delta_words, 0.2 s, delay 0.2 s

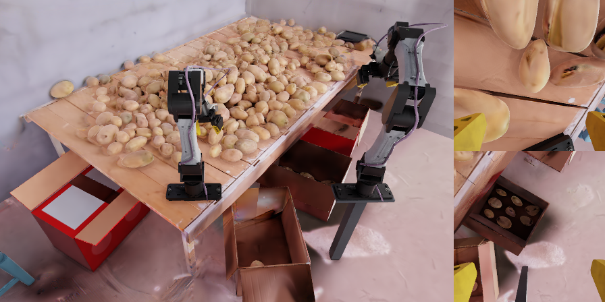R 549 575 1021, 2 90 44, 100 -2 0, 94. L -74 767 978, 24 96 -10, 93 -26 -27, 78. Camera 1325, 0 66 75, 100 0 0

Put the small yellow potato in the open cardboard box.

R right 0 L right 3 down 8 away 7 tipaway 1 ccw 1 tipright 2 open 1
